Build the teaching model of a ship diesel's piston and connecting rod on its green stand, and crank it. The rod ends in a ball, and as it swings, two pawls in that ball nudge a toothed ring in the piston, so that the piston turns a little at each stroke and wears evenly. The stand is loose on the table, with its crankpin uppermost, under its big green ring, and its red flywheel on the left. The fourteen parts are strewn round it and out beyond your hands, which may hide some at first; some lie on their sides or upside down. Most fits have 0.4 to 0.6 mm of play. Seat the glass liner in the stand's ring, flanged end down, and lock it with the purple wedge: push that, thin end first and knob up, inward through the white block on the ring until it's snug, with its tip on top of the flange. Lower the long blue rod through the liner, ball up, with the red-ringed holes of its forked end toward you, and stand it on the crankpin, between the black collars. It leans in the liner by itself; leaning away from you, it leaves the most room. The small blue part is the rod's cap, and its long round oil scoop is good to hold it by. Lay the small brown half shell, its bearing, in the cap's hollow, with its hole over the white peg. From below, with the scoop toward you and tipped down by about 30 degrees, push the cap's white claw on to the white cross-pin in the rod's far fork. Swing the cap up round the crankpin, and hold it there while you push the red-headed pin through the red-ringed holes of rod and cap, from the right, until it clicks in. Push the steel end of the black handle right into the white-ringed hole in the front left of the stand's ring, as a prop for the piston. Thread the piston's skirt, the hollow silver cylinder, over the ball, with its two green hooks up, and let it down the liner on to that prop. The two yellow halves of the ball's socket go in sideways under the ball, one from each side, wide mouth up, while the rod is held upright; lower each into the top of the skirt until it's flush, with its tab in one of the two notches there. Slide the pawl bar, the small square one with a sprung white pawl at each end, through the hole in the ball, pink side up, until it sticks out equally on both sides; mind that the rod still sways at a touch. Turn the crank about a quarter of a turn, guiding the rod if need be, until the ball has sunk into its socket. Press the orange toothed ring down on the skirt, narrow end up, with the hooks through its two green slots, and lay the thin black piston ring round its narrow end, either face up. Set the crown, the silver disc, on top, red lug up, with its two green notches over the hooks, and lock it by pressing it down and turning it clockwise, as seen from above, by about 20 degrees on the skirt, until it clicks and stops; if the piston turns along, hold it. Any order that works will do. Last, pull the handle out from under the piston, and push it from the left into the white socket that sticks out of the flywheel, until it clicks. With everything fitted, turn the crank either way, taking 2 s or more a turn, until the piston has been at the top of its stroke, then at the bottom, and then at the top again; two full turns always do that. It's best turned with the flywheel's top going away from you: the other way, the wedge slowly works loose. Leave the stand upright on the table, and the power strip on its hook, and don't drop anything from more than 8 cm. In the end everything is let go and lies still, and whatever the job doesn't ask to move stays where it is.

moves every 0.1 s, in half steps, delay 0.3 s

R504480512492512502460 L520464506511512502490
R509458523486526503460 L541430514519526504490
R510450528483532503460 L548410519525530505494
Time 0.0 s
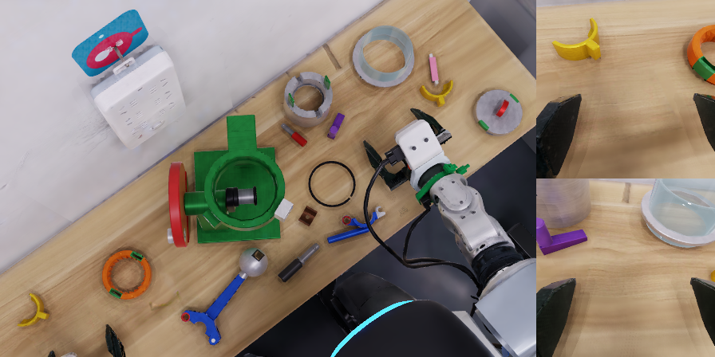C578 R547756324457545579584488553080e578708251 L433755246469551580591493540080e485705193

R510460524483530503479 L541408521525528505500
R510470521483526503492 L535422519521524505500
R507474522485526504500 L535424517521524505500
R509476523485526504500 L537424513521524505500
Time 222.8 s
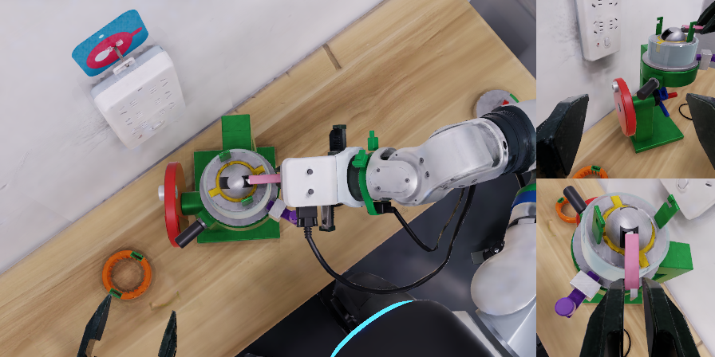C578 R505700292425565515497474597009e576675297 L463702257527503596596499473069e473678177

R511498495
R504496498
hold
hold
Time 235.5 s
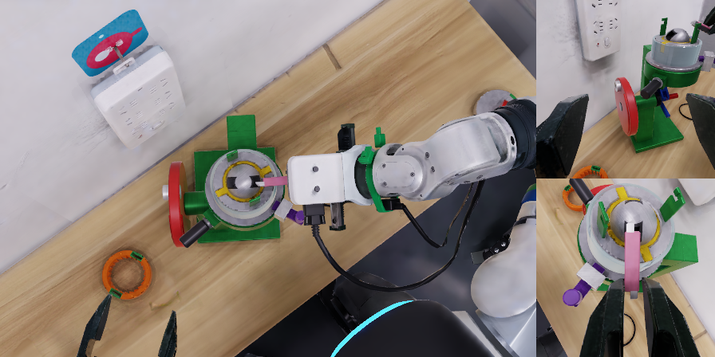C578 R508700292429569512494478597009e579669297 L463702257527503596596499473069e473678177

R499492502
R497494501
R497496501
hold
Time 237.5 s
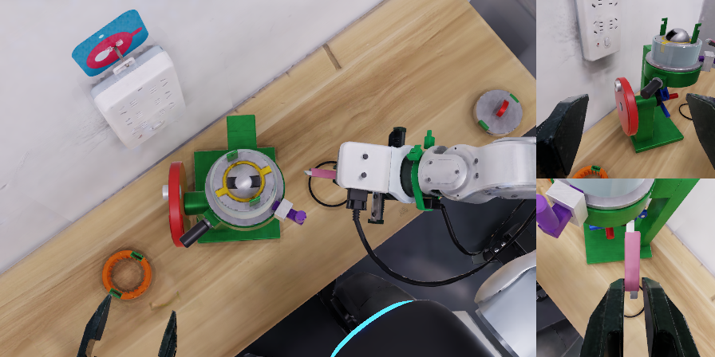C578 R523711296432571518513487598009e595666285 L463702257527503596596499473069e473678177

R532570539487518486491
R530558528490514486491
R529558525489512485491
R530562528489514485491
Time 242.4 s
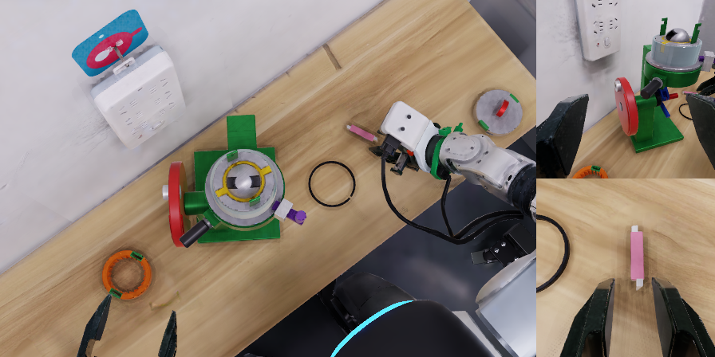C578 R542758319435567536550502587023e590693276 L463702257527503596596499473069e473678177

R507500497
R505504496
R505506496
R505506496
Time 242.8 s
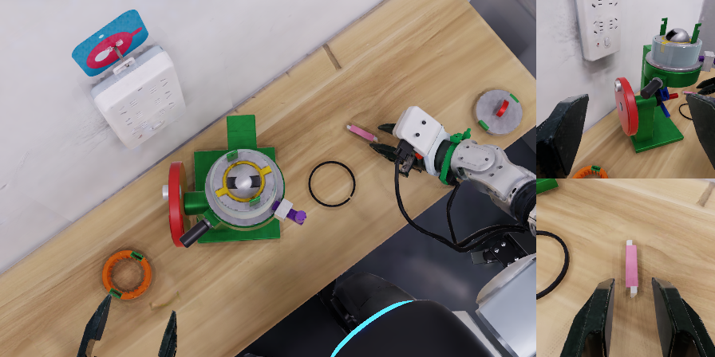C578 R542756320427554542550501587023e589696273 L463702257527503596596499473069e473678177

R502504497
R502502497
hold
hold
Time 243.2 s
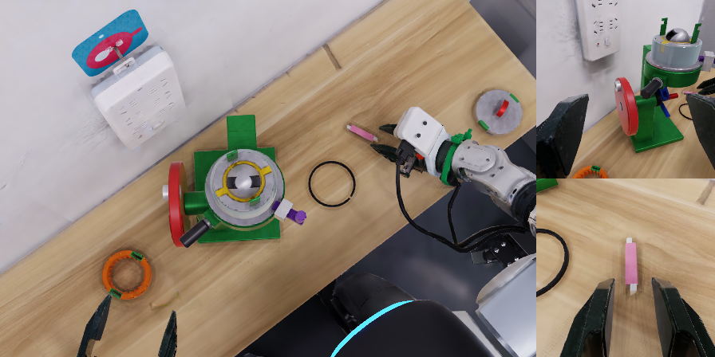C578 R542757320427554542550501587023e589696273 L463702257527503596596499473069e473678177

hold
hold
R493510503
R489522505
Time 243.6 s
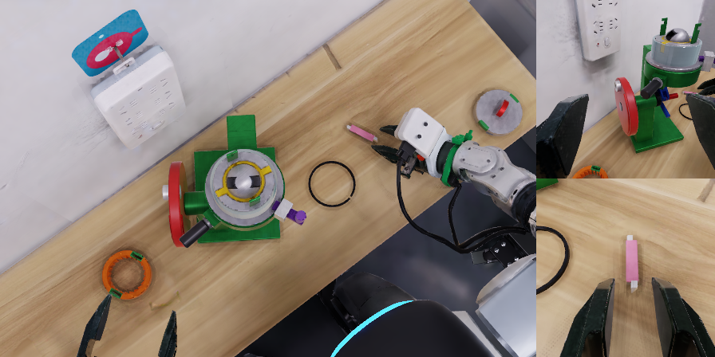C578 R543757319427555541550501587023e589697272 L463702257527503596596499473069e473678177

R490524508
R497522505
R499514502
R499506502
R498502499500498500476
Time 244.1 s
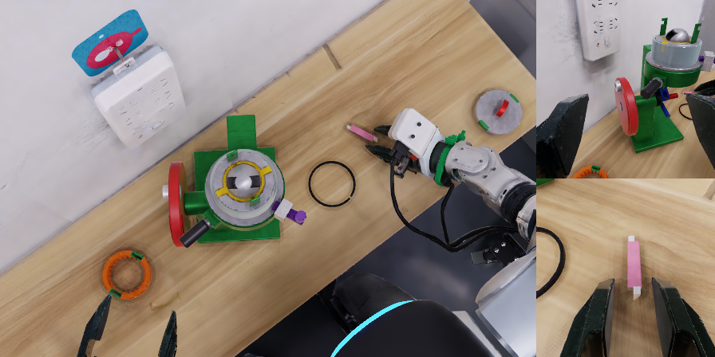C578 R541760320427554542550501586023e586699273 L463702257527503596596499473069e473678177

R496500499500498500476
R497500501500498500489
R497500501500498500492
R499500502500500500492
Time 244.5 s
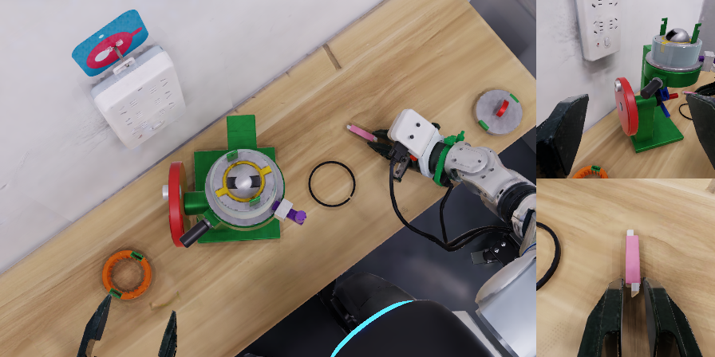C578 R541761320427555541550501587010e584700273 L463702257527503596596499473069e473678177

R499500502500500500492
R500480500
R498460499
R496444499
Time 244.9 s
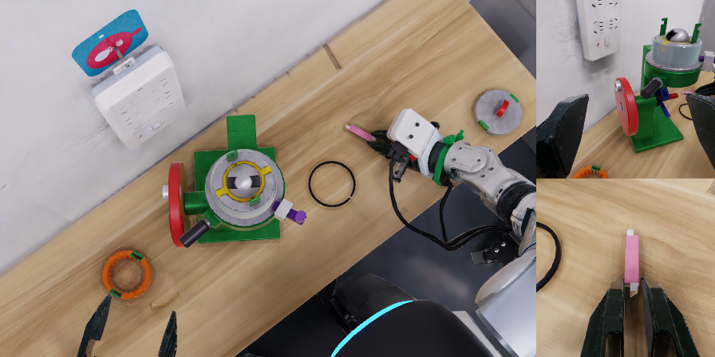C578 R541761320427555541549501587009e585699273 L463702257527503596596499473069e473678177

R487438498
R490458500
R492478502
R495492504
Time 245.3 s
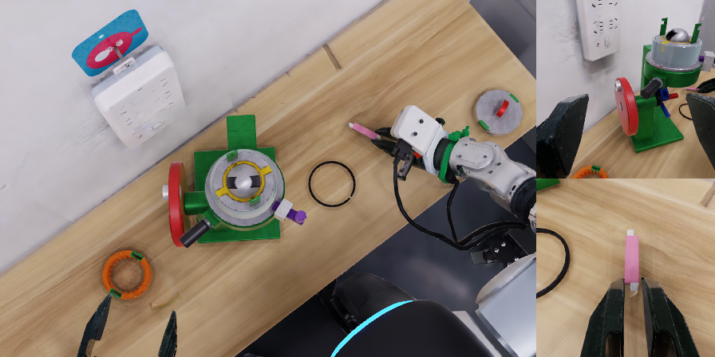C578 R542755320428556540548500588009e589695274 L463702257527503596596499473069e473678177

R499494504
R499494504
R499494504
R501496503
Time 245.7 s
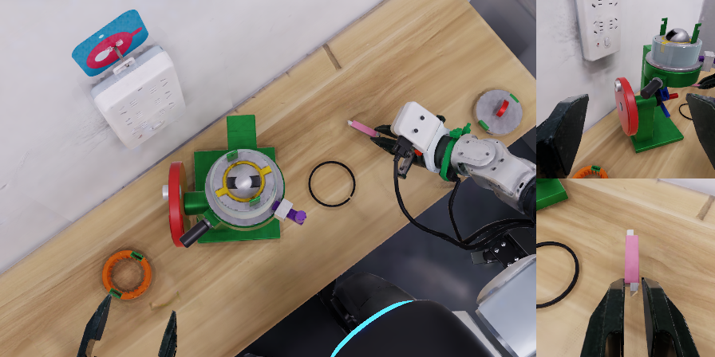C578 R541752320427556540548501588009e592693274 L463702257527503596596499473069e473678177

hold
hold
hold
R485466483506488499492
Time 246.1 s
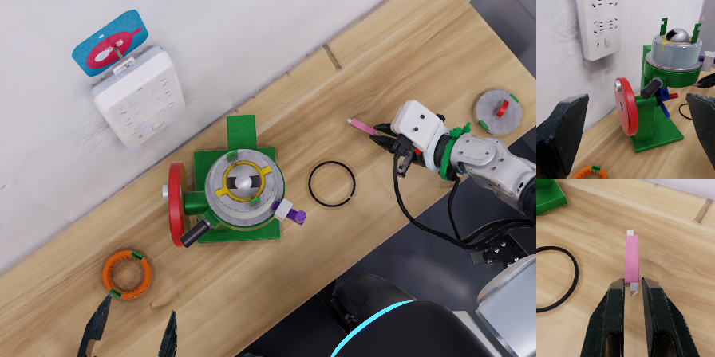C578 R540751320427555540549501587009e592692274 L463702257527503596596499473069e473678177

R468430461509478497492
R453404448511470498492
R439396441511468502492
R440398442512468501492
R442396440512470501492
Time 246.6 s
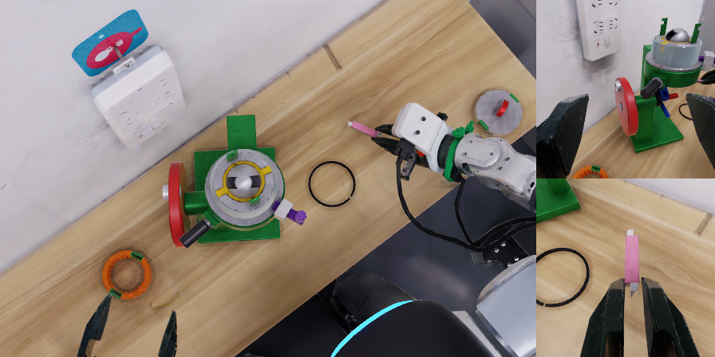C578 R539744317426556537542496591009e596686274 L463702257527503596596499473069e473678177

R443396441512470501492
R445396443511470502492
R447394444512470504492e490418515
R448396445512470501492e479410512
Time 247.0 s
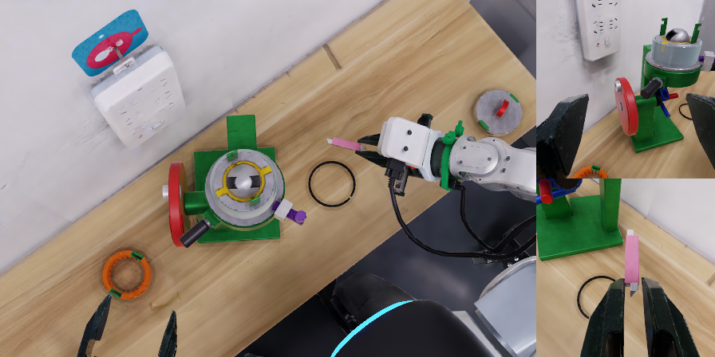C578 R531727307421555526524489596009e599672278 L463702257527503596596499473069e473678177

R442392447513470502492
R432386451515468506492
R439420472513478509492
R457466488509488504492
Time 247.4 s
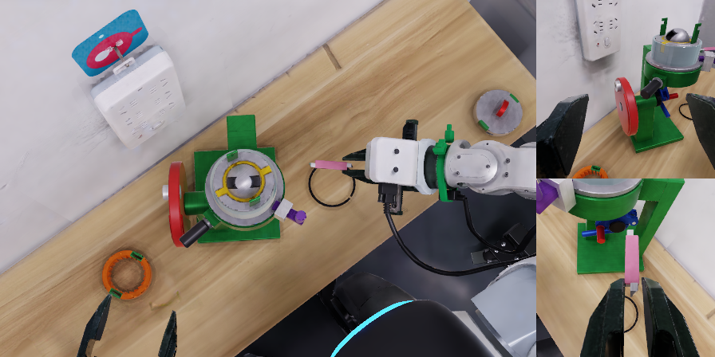C578 R524711297419557515506483598009e597657281 L463702257527503596596499473069e473678177

R473498501
R484498509501506506492
R488498514501506506492
R486498513501504506492
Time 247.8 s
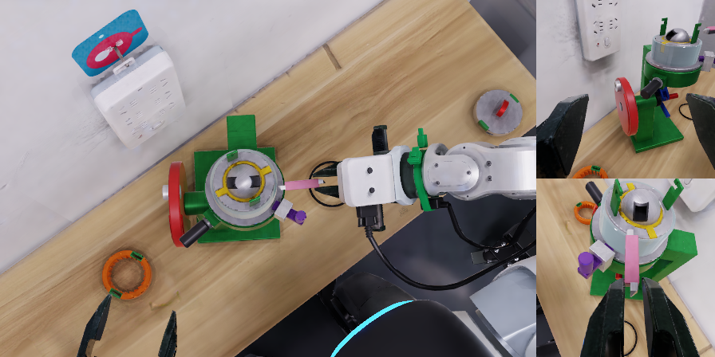C578 R515700291417556506491477597009e592649283 L463702257527503596596499473069e473678177

R485502511
R482498512502504504492
R481496514504504505492
R488494514504504505492e498508506
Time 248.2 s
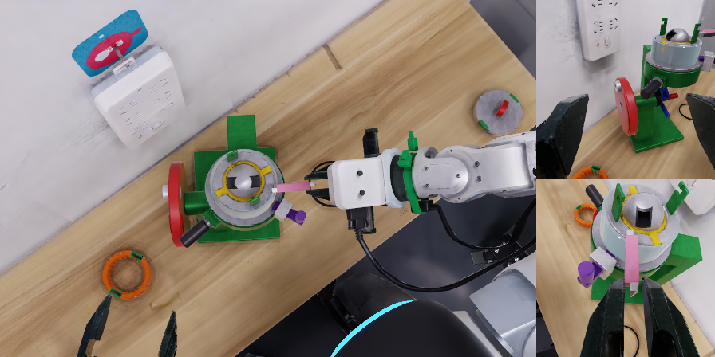C578 R513701290417555506492478597009e586644286 L463702257527503596596499473069e473678177

R494494515502504504492e509512501
R499494516
R496492512506500502492
R499496512
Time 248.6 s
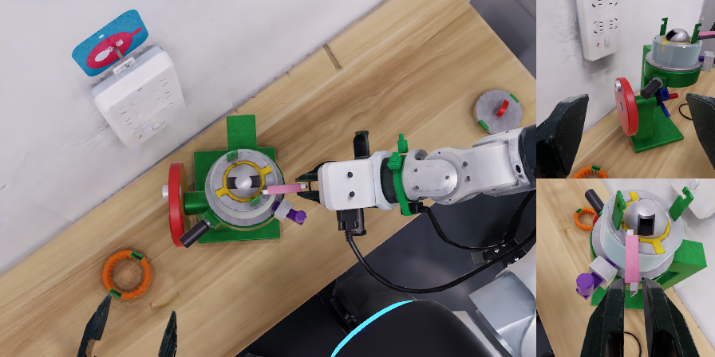C578 R510702290416554506493479597009e582643288 L463702257527503596596499473069e473678177

R499496512
R499496512
R500498507
hold
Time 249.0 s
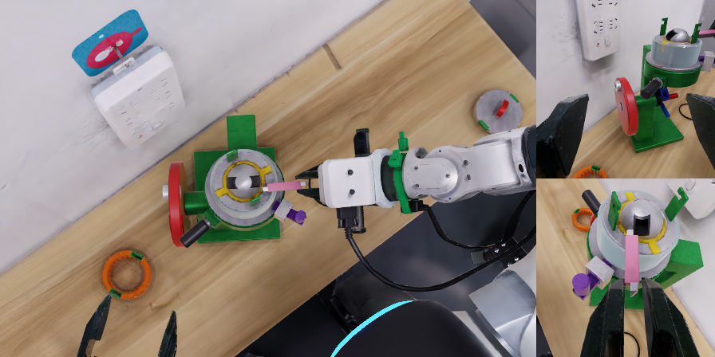C578 R510701291416554507494478597009e583644288 L463702257527503596596499473069e473678177

hold
hold
hold
R496500502
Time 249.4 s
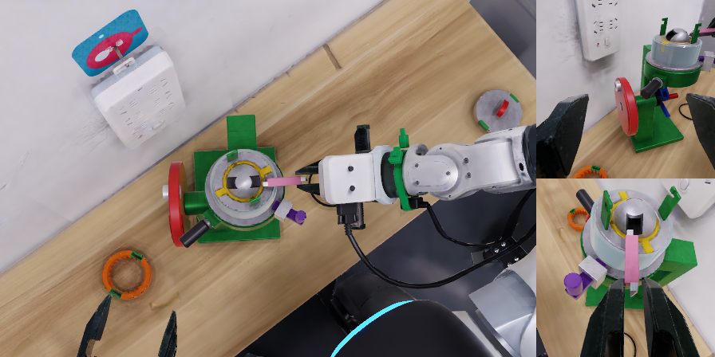C578 R510701292416554508494477597009e583644288 L463702257527503596596499473069e473678177

R492502502501502498492
R489502502
R488500499
R494498501e501508503
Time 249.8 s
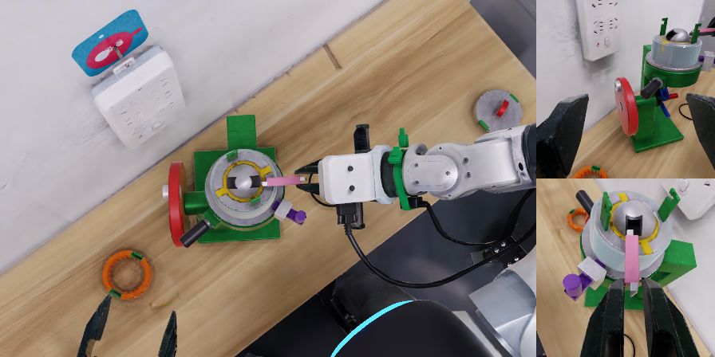C578 R510701292416554508494476597009e583644288 L463702257527503596596499473069e473678177

Re506508502
hold
R497500498
hold
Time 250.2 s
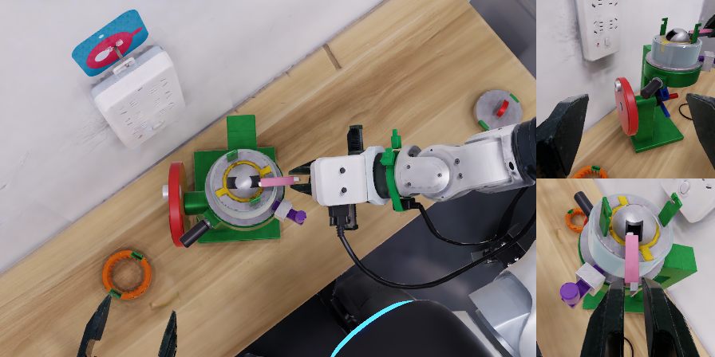C578 R509701292416554509495476597009e581644289 L463702257527503596596499473069e473678177

hold
hold
hold
R499500502
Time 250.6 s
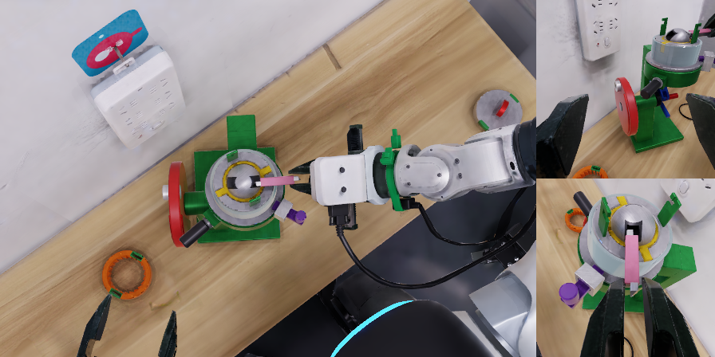C578 R508701292416554509494476597009e581644289 L463702257527503596596499473069e473678177

R496500502
R492500502
R488500499
R500500500
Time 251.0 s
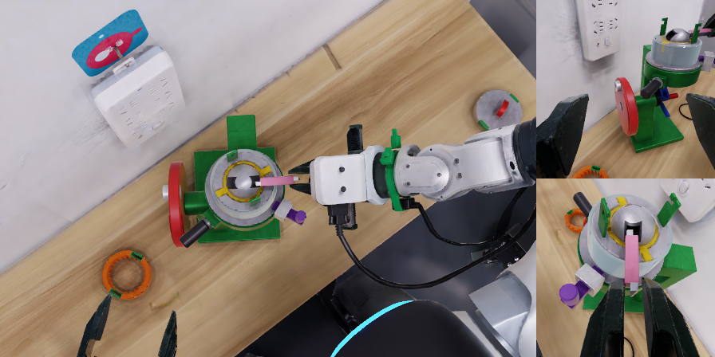C578 R508701292416554509495476597009e581644289 L463702257527503596596499473069e473678177

R500500500
R503500499
R498498499
R501498498
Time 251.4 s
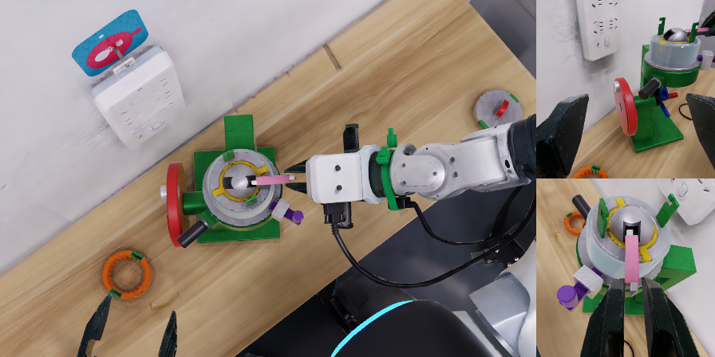C578 R507701292416554509495477597009e580644289 L463702257527503596596499473069e473678177

R504496498
R504496498
R504498498
R502502497
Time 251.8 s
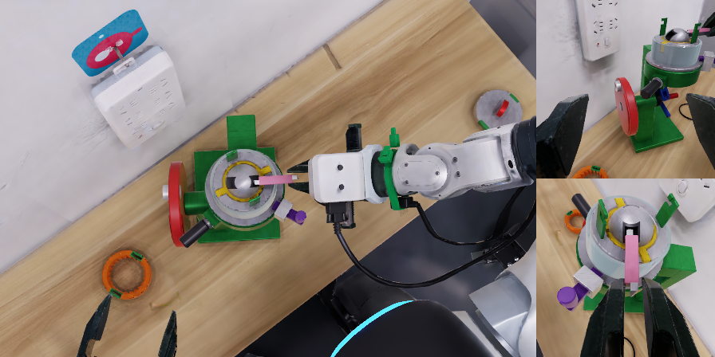C578 R508701293417554509495477597009e581644289 L463702257527503596596499473069e473678177

R501500496
hold
R502502494
R500504493502496501492
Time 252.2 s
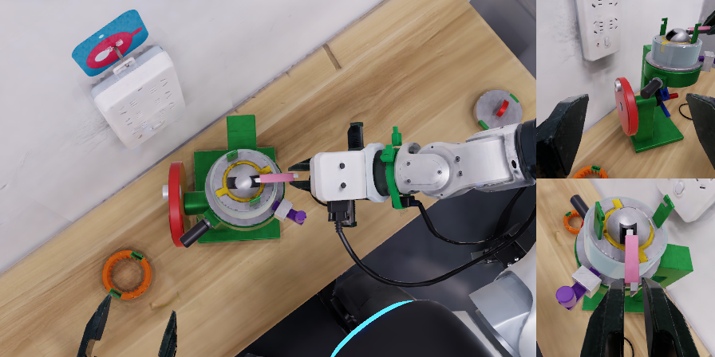C578 R508700293416554510496477597009e582644288 L463702257527503596596499473069e473678177

R501504496
hold
hold
hold
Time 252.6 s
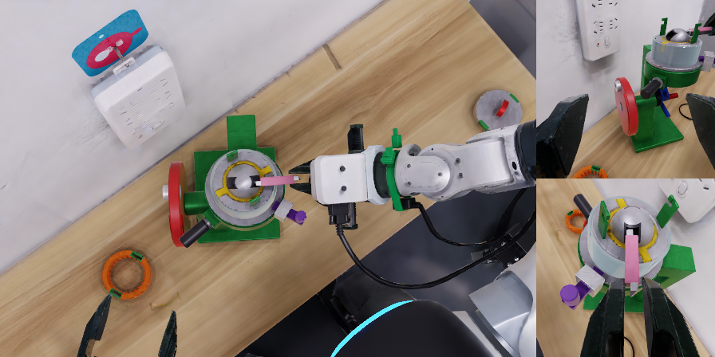C578 R508701292416554509495476597009e582644288 L463702257527503596596499473069e473678177

hold
R499500502499490497492
R498500506500480493492
R499498509501474491492
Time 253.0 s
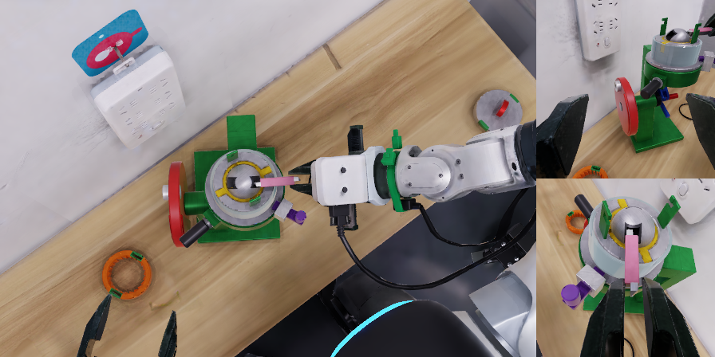C578 R508701292416553509495476597009e582644288 L463702257527503596596499473069e473678177

R499498509503472492492
R498498506501482496492
R496498502501490498492e502508504
R496500499e505512503
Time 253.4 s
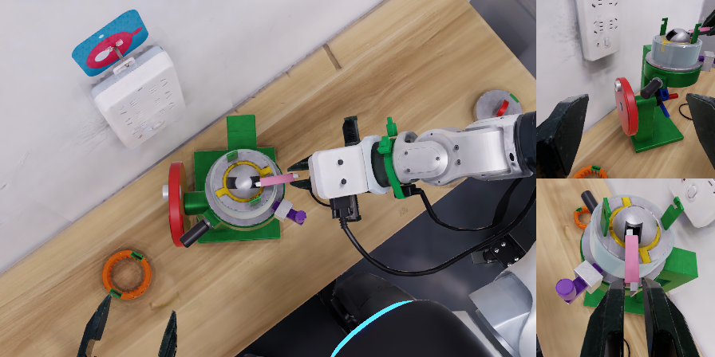C578 R508701293417556500484476596009e581644288 L463702257527503596596499473069e473678177

R494498498
R494498498
R496498499
R497498498
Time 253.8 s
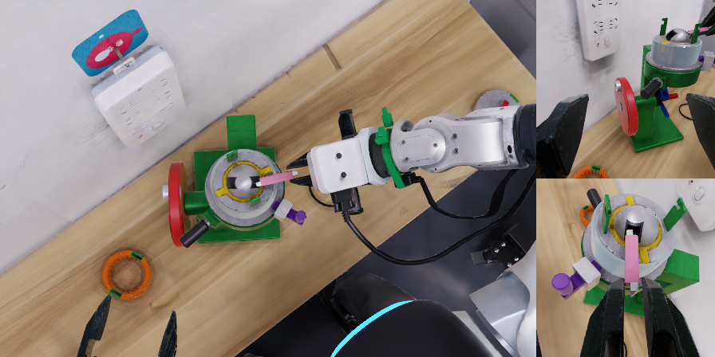C578 R508701294418557495478477595009e581645289 L463702257527503596596499473069e473678177

R495500497
R495500497
R495500497
R497500498
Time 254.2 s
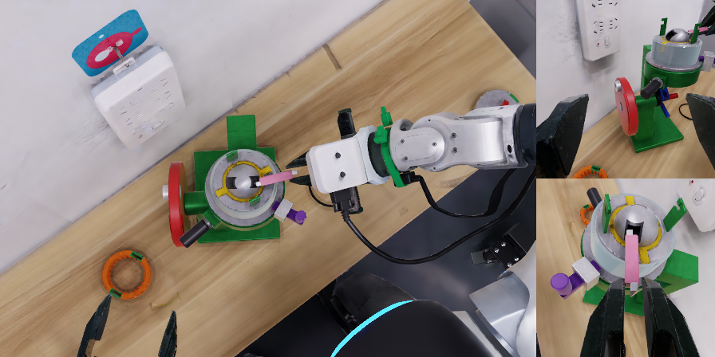C578 R508701294418557495478477595009e582645289 L463702257527503596596499473069e473678177

R497500498
R499500494502504501492
R498500492501512503492
R501500491499516504492
R502498489498518506492
R504498488497518505492
R505500489497518505492
R504502491496512502492
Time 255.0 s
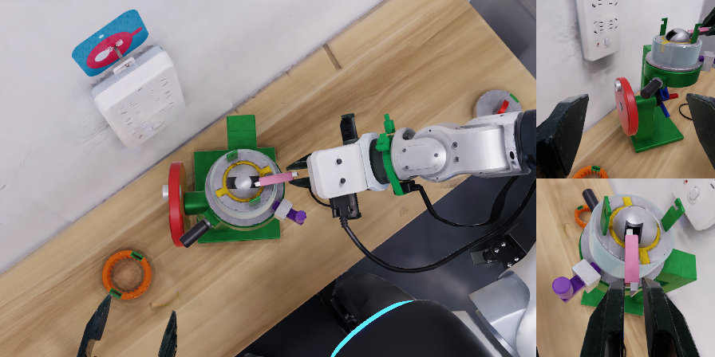C578 R508701293417556501484475595009e582645289 L463702257527503596596499473069e473678177

R503502492497506501492
R502502497
R502502497
R502502497
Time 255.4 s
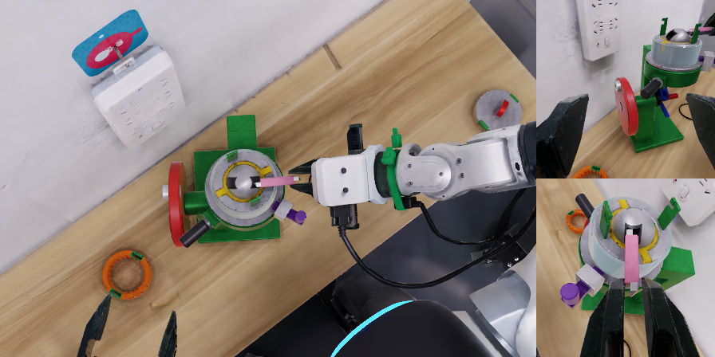C578 R508701292416553508493474596009e583646288 L463702257527503596596499473069e473678177

hold
hold
hold
hold
hold
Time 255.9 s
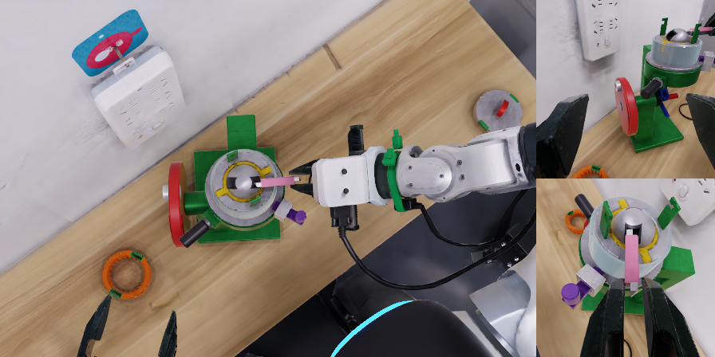C578 R508701292416553509494474596009e583646288 L463702257527503596596499473069e473678177

hold
R498500506499488497492
R498500511501476496492
R495496521504468498492
R491492523506466499492
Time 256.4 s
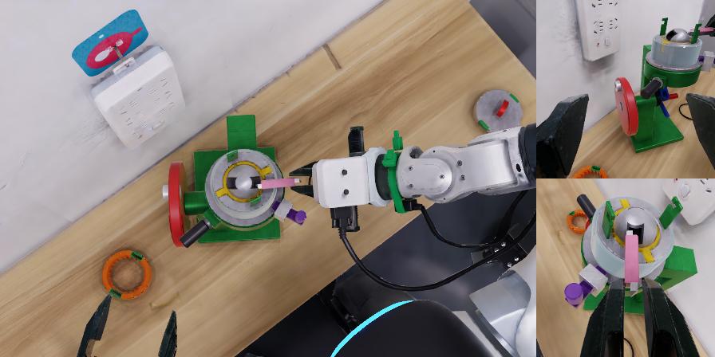C578 R509701291416554506492476597009e583646288 L463702257527503596596499473069e473678177

R491492520507478500492
R490492515506490502492
R493492514505500503492
R491492516505504503492
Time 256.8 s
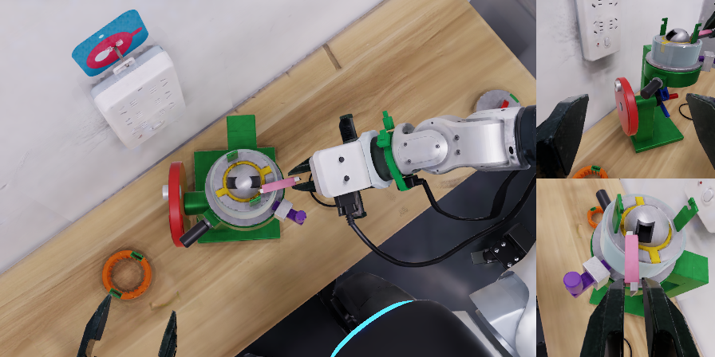C578 R509702292418556492476479595009e582646289 L463702257527503596596499473069e473678177

R494492515505506503492
R494492515505506503492e507510500
R494494515505504503492e507510500
R493492514508502503492
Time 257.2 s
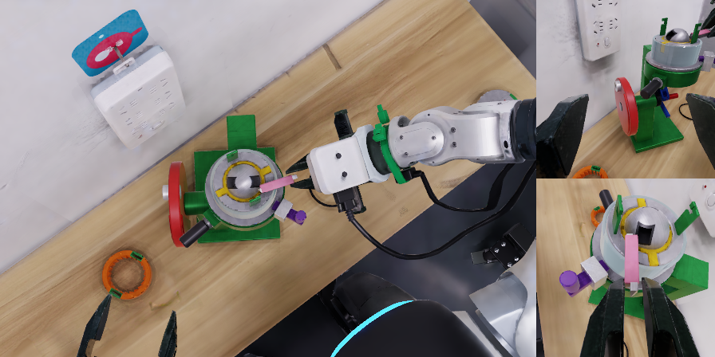C578 R508702293419557488471479593009e581646290 L463702257527503596596499473069e473678177

R494492515508502503492
R494492515508504503492
R494492515508504503492
R493492514508504503492
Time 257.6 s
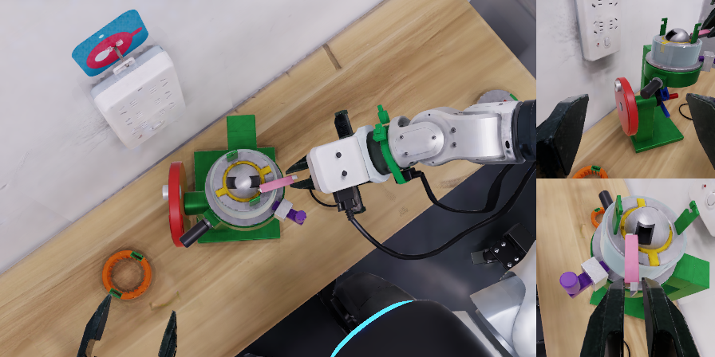C578 R508702293418557488472480594009e582647290 L463702257527503596596499473069e473678177

R502492511508504503492
R510492510507506505491
R513494506505516506491
R509496497504522508491
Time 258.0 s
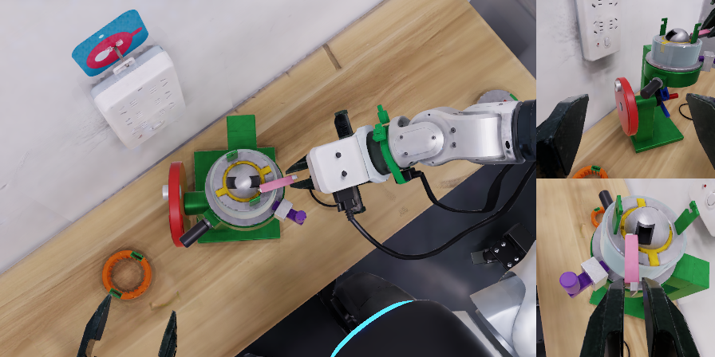C578 R508702293418557488472480594009e582647289 L463702257527503596596499473069e473678177

R506500492504530508491
R504500491502534508491
R498500492501524506491
R494498498499512504491
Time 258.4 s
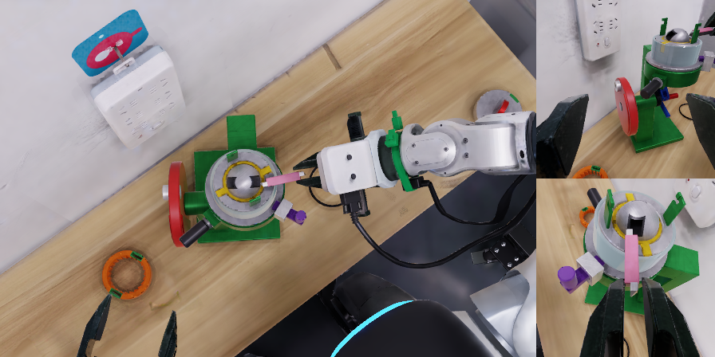C578 R510701293416554499484477596009e585647288 L463702257527503596596499473069e473678177

R491498503
R489496502
R491494506
R493494507
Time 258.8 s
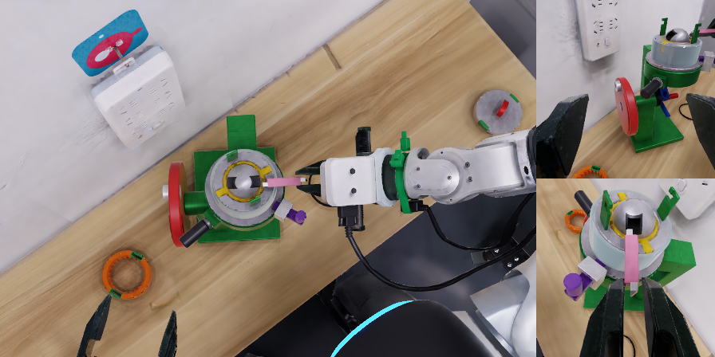C578 R510702292415552509496476597009e586648288 L463702257527503596596499473069e473678177

R495494507
R495494507
R495494507
R495494507
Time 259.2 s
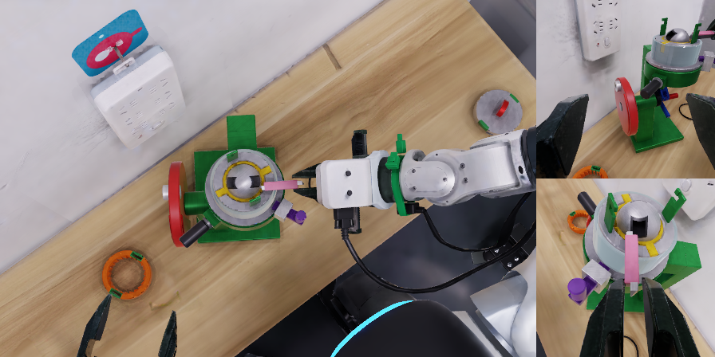C578 R509702291415553509496477597009e584648288 L463702257527503596596499473069e473678177

R497494505
R499496502
hold
hold
hold
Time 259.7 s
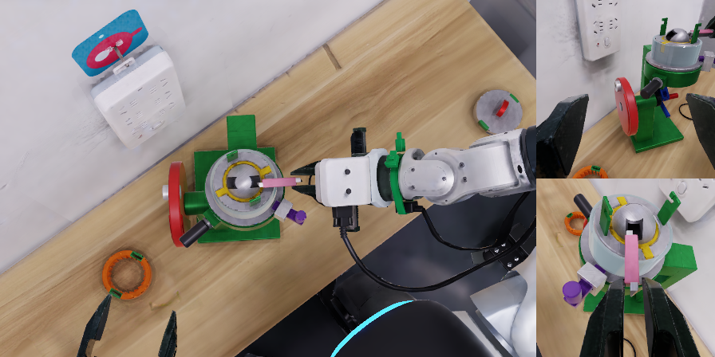C578 R509701292415552510497476597009e584648289 L463702257527503596596499473069e473678177

hold
R499498502
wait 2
R499498502
R498498503
R496500502
hold
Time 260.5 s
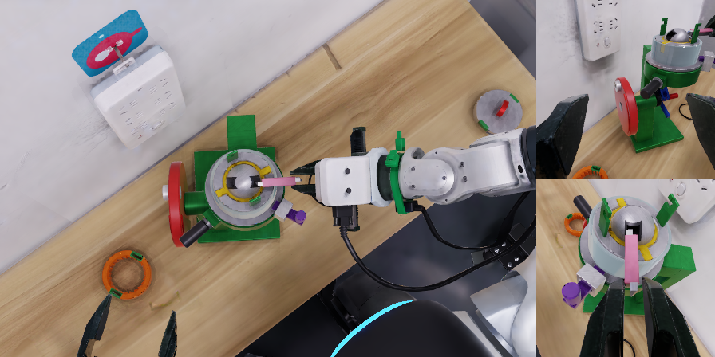C578 R509701292415551510496476597009e584648288 L463702257527503596596499473069e473678177

hold
hold
hold
hold
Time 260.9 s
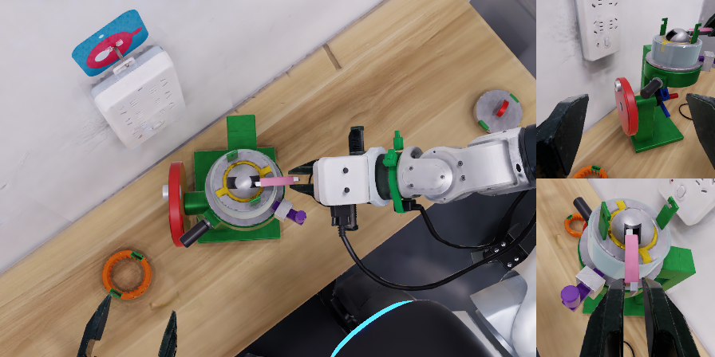C578 R508701292415551509496476597009e584647289 L463702257527503596596499473069e473678177

hold
hold
R497502501
hold
R497502501
R497500501
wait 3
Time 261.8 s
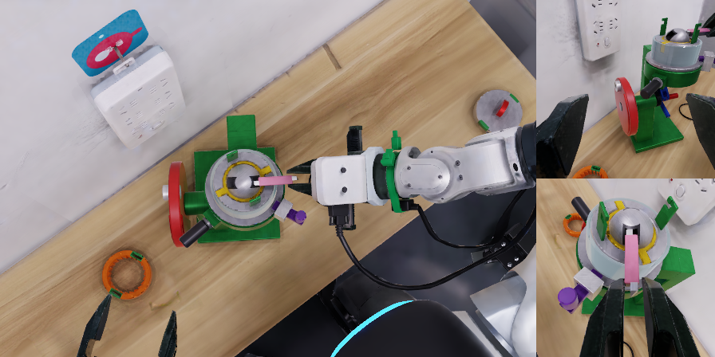C578 R508701292415552510496476597009e583647289 L463702257527503596596499473069e473678177

hold
R498502499
R496504499
R493502500
R493502500
